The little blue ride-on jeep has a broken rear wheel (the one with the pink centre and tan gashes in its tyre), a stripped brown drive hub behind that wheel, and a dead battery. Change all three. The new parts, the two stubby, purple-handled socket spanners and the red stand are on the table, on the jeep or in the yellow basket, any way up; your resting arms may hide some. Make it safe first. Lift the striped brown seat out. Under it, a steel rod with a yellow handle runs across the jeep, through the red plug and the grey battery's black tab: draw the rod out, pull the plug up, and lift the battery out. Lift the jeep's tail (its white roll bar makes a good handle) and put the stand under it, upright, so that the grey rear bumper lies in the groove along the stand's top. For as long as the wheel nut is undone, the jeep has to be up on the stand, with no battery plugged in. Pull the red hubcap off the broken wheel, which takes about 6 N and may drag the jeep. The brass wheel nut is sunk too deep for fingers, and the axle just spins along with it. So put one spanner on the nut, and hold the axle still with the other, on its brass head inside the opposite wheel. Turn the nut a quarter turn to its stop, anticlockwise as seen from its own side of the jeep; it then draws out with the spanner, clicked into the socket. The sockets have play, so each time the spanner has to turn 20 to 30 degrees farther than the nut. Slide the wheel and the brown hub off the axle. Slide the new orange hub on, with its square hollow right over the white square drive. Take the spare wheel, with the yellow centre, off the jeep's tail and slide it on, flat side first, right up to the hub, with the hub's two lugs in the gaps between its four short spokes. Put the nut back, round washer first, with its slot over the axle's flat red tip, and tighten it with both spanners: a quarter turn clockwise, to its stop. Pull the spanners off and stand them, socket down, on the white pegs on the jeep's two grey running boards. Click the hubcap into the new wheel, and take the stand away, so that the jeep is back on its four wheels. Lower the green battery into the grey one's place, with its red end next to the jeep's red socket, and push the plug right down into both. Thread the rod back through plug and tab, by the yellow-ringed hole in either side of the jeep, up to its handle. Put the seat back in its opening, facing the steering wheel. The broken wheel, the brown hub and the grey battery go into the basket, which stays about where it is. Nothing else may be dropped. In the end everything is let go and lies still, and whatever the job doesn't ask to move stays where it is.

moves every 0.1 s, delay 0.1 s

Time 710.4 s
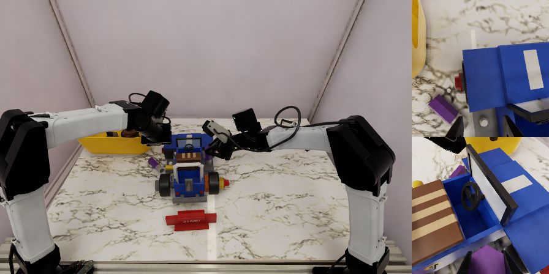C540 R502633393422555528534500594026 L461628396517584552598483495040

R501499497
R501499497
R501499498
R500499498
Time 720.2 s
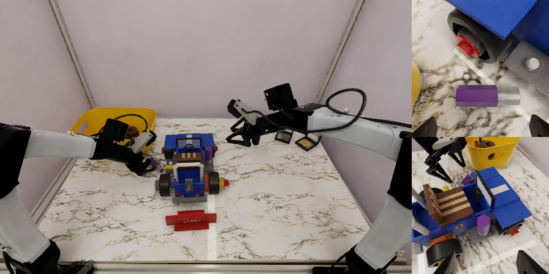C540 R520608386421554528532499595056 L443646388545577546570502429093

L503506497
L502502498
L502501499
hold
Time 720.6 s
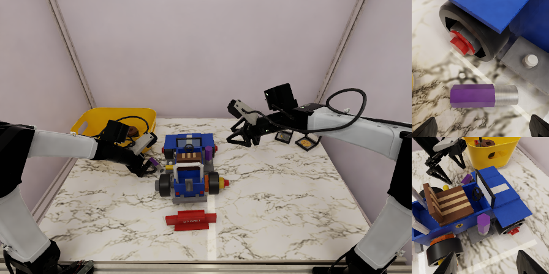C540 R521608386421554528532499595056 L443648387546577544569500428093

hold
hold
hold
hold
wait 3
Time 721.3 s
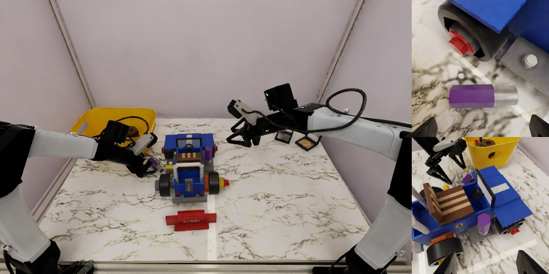C540 R521608386421554528532499595056 L444648387547577544569500427093

hold
L503504502
L505508504
L507511506
L508511508
L507507509
L507504511502498499500
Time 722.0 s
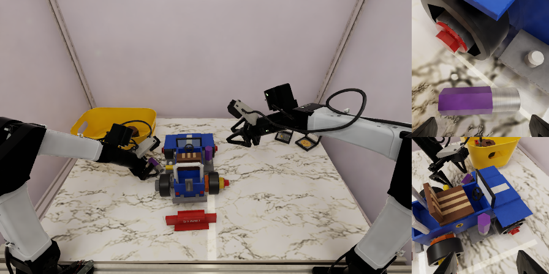C540 R521608386421554528532499595056 L446654387547578541567499426093

L505499511503498498500
L505498512503498499500
L505498512503497499500
L505498511502497499500
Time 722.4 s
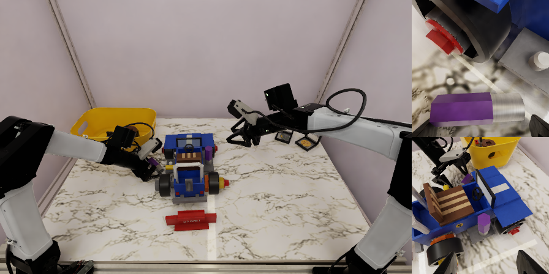C540 R521608386421554528532499595056 L447656388547578542567499425093

L505498511502497499500
L504498513502497499500
L503496513502497499500
L503497512501497499500
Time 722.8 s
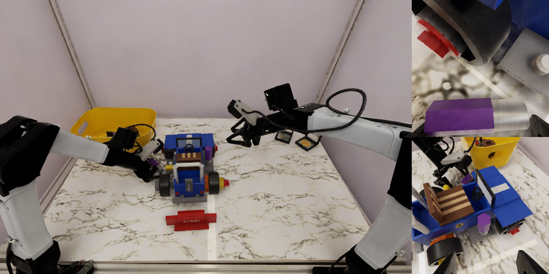C540 R521608386421554528532499595056 L448657390548577542566500425093

L503498510500497500500
L502497508500496500500
L501498507500496500500
L500498506500496500500
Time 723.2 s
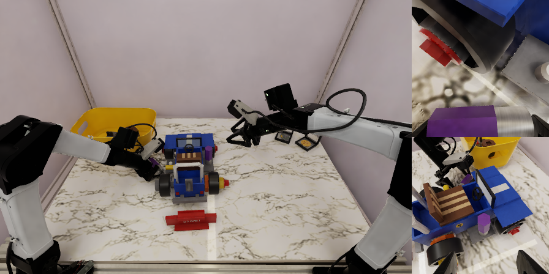C540 R521608386421554528532499595056 L449657390549576543566500425093

L499498506500496500500
L499498506499496501500
L499498505499496501500
L499498505499496501500
L499498505499496501500
L499498505499496501500
L498498505499496501500
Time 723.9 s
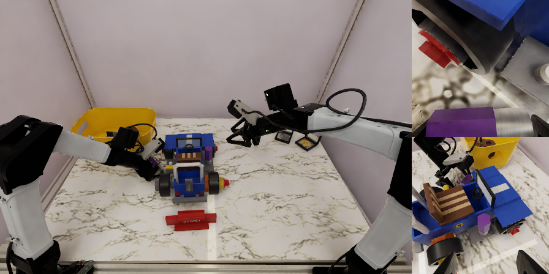C540 R521608386421554528532499595056 L449657391549576543566500425093

L498498505500497501500
L498498505
L498498504
L498498504
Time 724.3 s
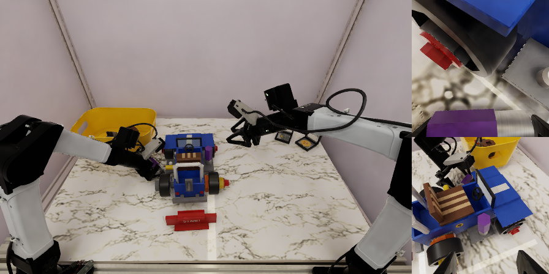C540 R521608386421554528532499595056 L449657391548576543567500426093

L498498504
L498498504
L498498504
L498498503
L499498502
L499498502
L499498502
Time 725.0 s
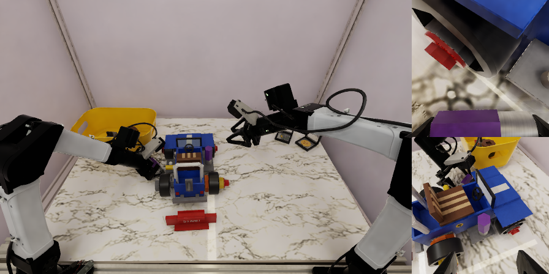C540 R521608386421554528532499595056 L449657392547577544568500427093

L499498501
L500498501
L500498501
L500498501
L500498501
L500498501
L500498501
L500498501
L500498501500500499460
L500498501500500499460
L500498501500500499460
L500498501500500499460
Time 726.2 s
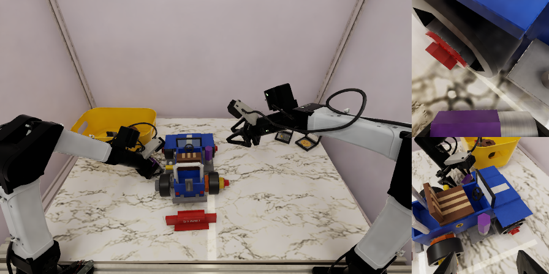C540 R521608386421554528532499595056 L449657392547577544568500427082

L500498501500500499460
L500498501
L500498501
L500498501
L500498501
L500498501
L501498501
L501498501
L502499500
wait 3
L495489493500498500490
L489478487500497500490
L481472477499491501490
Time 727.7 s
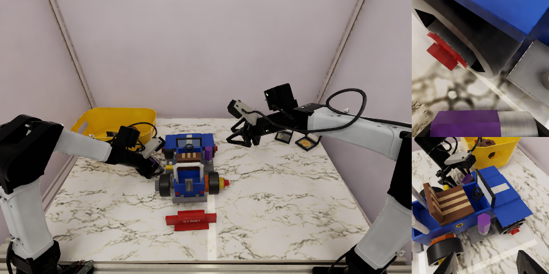C540 R521608386421554528532499595056 L449656391546577543569499427082

L474468468500486501490
L475479472499486502490
L472491469497483503490
L470499467496480503490
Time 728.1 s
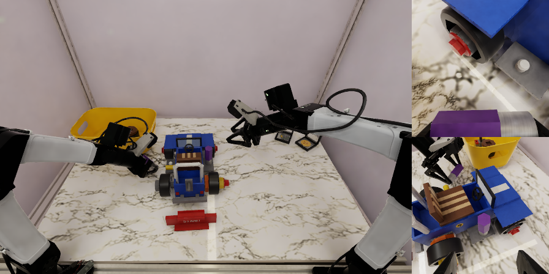C540 R521608386421554528532499595056 L444645385543575550576499435082

L470504467496482504490
L470501465498480503490
L471500466500480503490
L475504468499482503490
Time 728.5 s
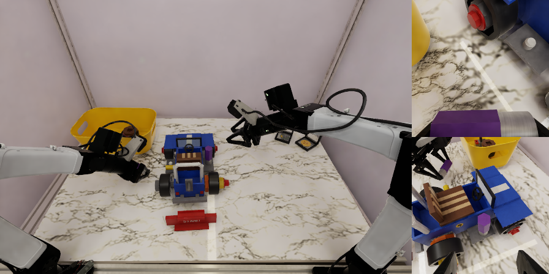C540 R521608386421554528532499595056 L436645375533577554586498449082

L473508468499482503490
L474511471500482502490
L477514474499485503490
L479515477500486502490
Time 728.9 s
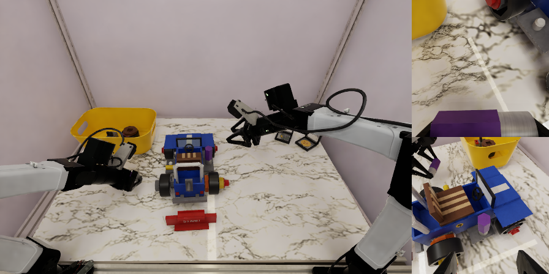C540 R521608386421554528532499595056 L431646365525578558593498462082

L482514483501488502490
L484515486501490502490
L488514491502493502490
L492512497504494502490
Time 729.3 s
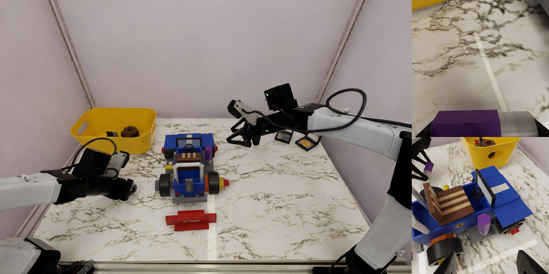C540 R521608386421554528532499595056 L427650360520579558595497470082

L494510499504496502490
L495512499504497502490
L495512500503498502490
L495515499503498503490
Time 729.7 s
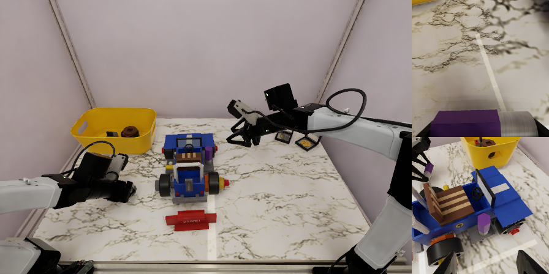C540 R521608386421554528532499595056 L427651360520578560596497472082

L495512499502498503490
L495511500502498503490
L495511500502498502490
L495511499502498502490
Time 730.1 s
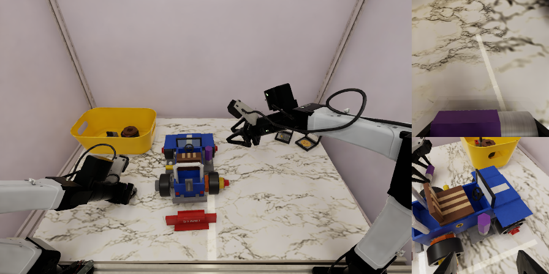C540 R521608386421554528532499595056 L427654361519578560596497472082

L494511498502498503490
L495508498502499503490
L495507498502499503490
L495506498502499503490
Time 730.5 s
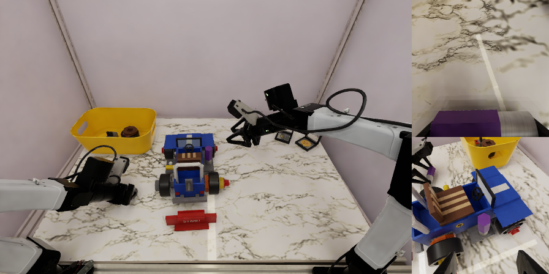C540 R521608386421554528532499595056 L427655361519577560596497473082

L494507497501499503490
L494507496501499503490
L494507496501499503490
L494507496501499503490
L494507496501499503490
L494506497501499503490
L494507496501499503490
L494507496501499503490
L494507496501499503490
L494506497501499503490
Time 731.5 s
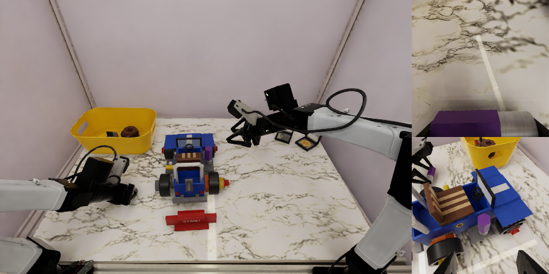C540 R521608386421554528532499595056 L427655361519577561596497473082

L494506497501499503490
L495505497501499503490
L496504499501499503490
L496504498
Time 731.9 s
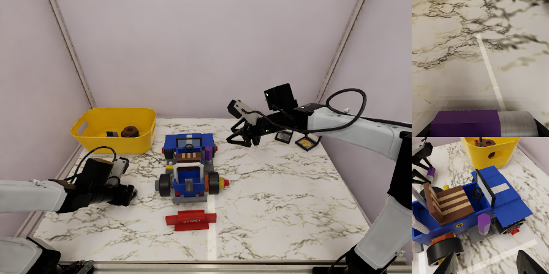C540 R521608386421554528532499595056 L427656361519577561596498473082

L496504498
L497503498
L497503498
L497503498
L496504498
L497503498
L497503498
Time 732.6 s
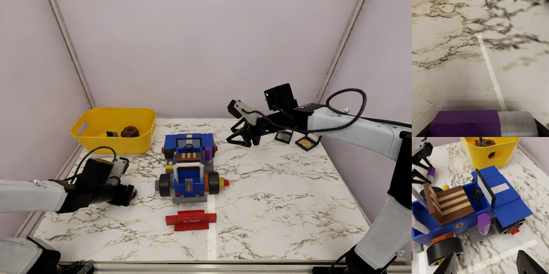C540 R521608386421554528532499595056 L427656360518577561596499473082

L497503498
L497503499
L497503498
L498503499
L497503499
L497502499
L497502498
L498502499
L498502499
L497502498
L498502498501500501514
L498502498501500501512
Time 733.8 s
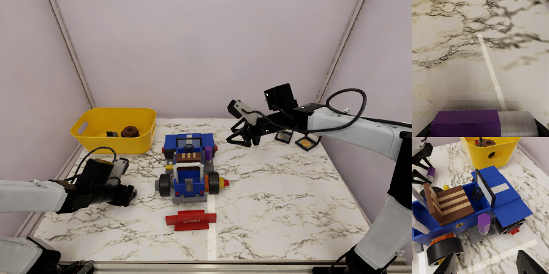C540 R521608386421554528532499595056 L427656360518577561596499473082

L498502498501500501512
L498502498
L497503498
L497502498
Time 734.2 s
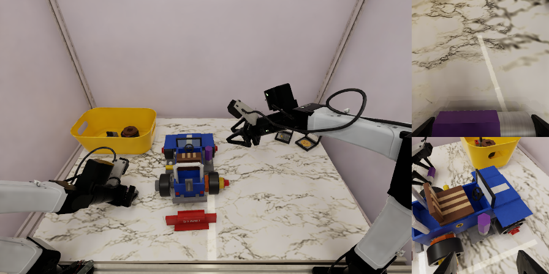C540 R521608386421554528532499595056 L426657360518577561596499473093

L499489496
L499476493
L499467491498498500500
L499464492496496499500
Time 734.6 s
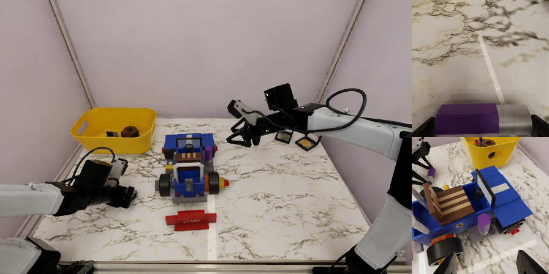C540 R521608386421554528532499595056 L426652358518576563596499473093

L498472494490491496500
L495484492484488495500
L493493491480484493500
L493495492478482491500
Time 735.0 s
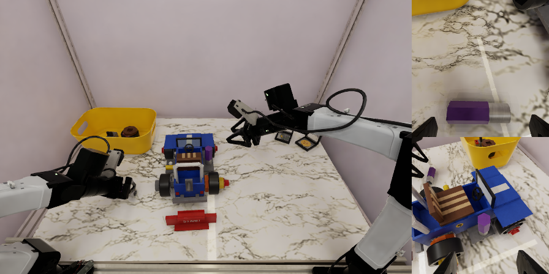C540 R521608386421554528532499595056 L427644359518578560598494479093

L493497493477481489500
L493496493477480488500
L494495493478480488500
L495495493479479488500
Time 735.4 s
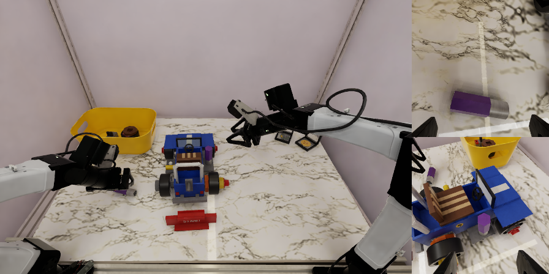C540 R521608386421554528532499595056 L425642359515586548598482502093

L495496494479479488500
L494497494479478488500
L494497495479478488500
L494497495480477489500
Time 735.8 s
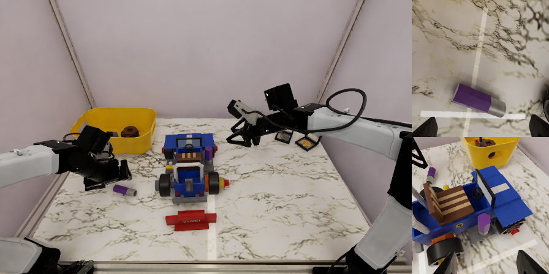C540 R521608386421554528532499595056 L424640360515592537594475525093

L495498495480477489500
L495499495480477489500
L495501495480477489500
L495501495480477489500
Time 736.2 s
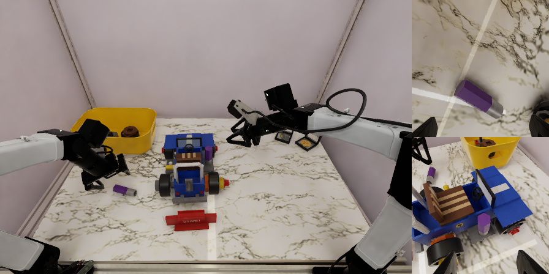C540 R521608386421554528532499595056 L422640362516595526583472548093

L496502495480477489500
L496502495480477489500
L497502494479476490500
L498502494479476490500
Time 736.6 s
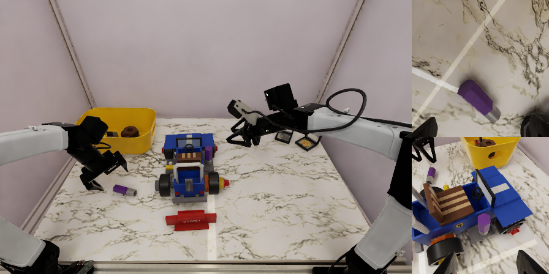C540 R521608386421554528532499595056 L420642363520597516569475568093

L499502493479476490500
L499502493479476490500
L499502492480477491500
L499502492480478491500
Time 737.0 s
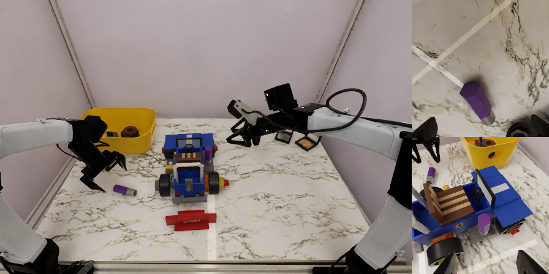C540 R521608386421554528532499595056 L419644364524597506551482584093

L500501491482481492500
L500499492483482492500
L501498492485485493500
L502497492486487494500
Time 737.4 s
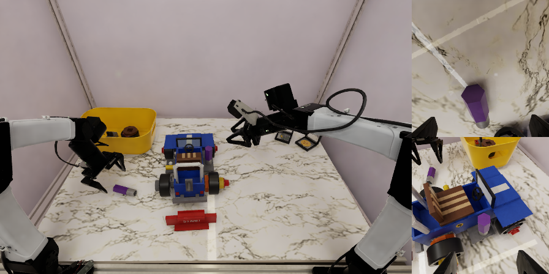C540 R521608386421554528532499595056 L419646365528596500536490593093

L502497491488490495500
L502496491490492495500
L501495491491494496500
L501495492492495496500
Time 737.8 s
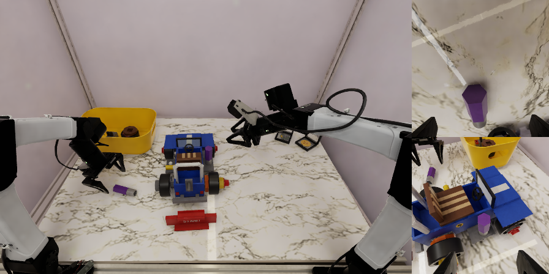C540 R521608386421554528532499595056 L419647364530595497530493595093

L501495492493496497500
L501495493493497497500
L501495493494497497500
L501495493494497497500
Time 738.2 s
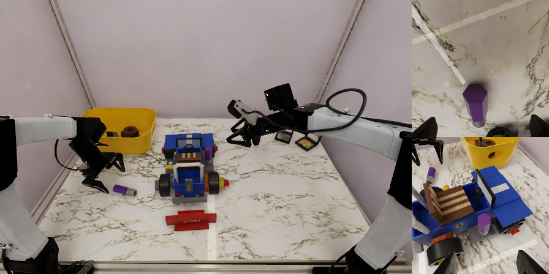C540 R521608386421554528532499595056 L419647364530595497528494596093

L501495492494497497500
L501495492494498497500
L501495492494498497500
L501495492494498497500
L501495492494498497500
L501495492494498497500
L501495492494498497500
L500496493494498497500
